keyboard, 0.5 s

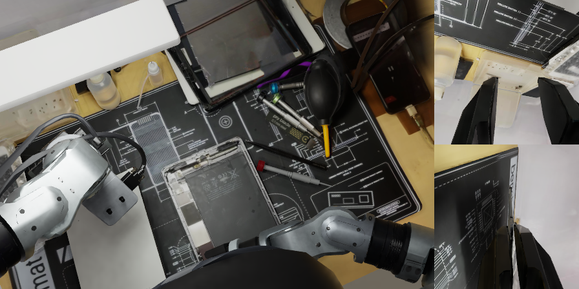R -55 643 -15, -87 35 -34, -32 -94 -14, 3. L -197 597 159, -34 88 33, -70 0 -72, 32. Camera 700, 0 96 28, 100 0 0

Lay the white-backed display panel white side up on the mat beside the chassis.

R> f1 s2 q1 x3 L> x1
